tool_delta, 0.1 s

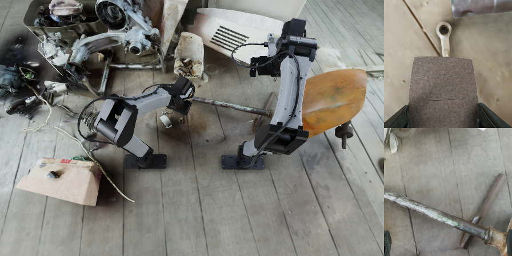R 279 564 506, -2 88 48, 100 2 0, 98. L -55 808 490, 13 93 34, 92 2 -40, 58. Camera 879, 0 91 42, 100 0 0

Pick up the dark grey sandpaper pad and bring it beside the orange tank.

L522533480505514483495
